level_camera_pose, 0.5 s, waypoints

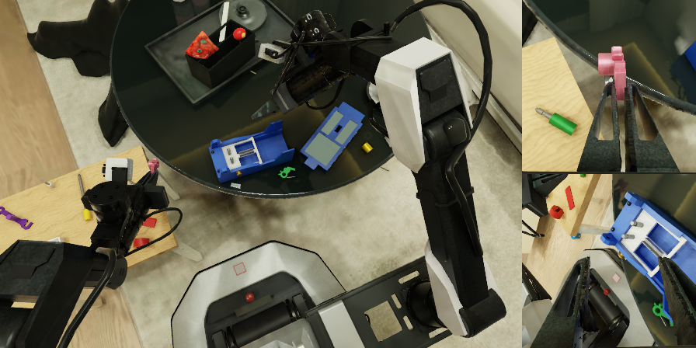R 3 571 340, -77 61 -21, 35 67 65, 49. L -240 663 237, 9 51 86, 99 -9 -6, 7. Camera 742, 0 94 34, 100 0 0
R501643335423561479535567565049 L440666309509551586599491494007

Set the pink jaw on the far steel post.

R496647334422557474531571563050 L474656322526538589596485478000
